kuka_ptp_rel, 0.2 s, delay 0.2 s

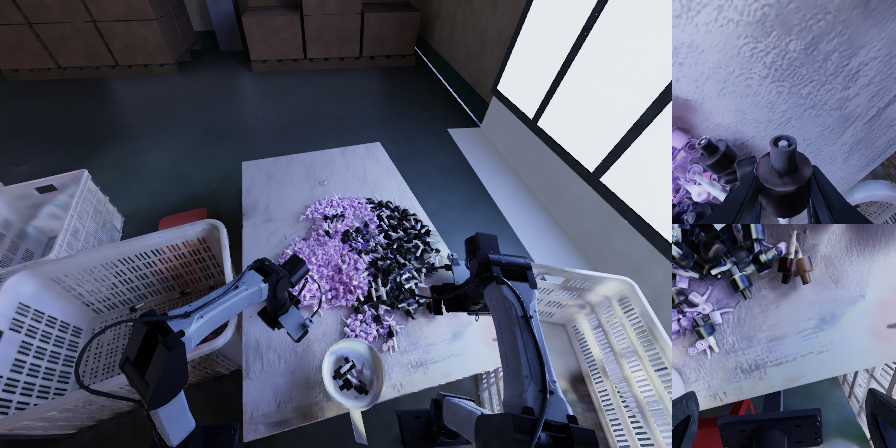R joints -13 74 78 -85 -1 -8, 218 -357 212, 16 -1 -99, -9 -100 0, 98. L joints -40 108 86 -70 0 93, 262 90 94, -2 3 -100, -73 69 3, 28. Camera -53 -54 856, 67 -3 -75, -6 -100 -2

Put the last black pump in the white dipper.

R: GRIP(98.2)
L: PTP_REL {A1 -0.10, A2 0.20, A3 0.12, A4 -0.08, A5 -0.30, A6 -0.05}
L: GRIP(0.0)
